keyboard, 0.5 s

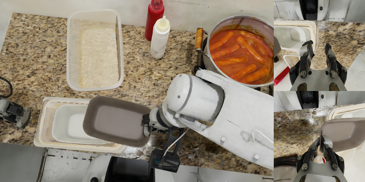R 39 605 37, -31 93 -19, -94 -27 21, 3. L -356 613 63, 19 94 -29, -98 21 5, 37. Camera 771, 0 97 24, 100 0 0

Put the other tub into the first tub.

R> a60 w5 k1 q5 x3
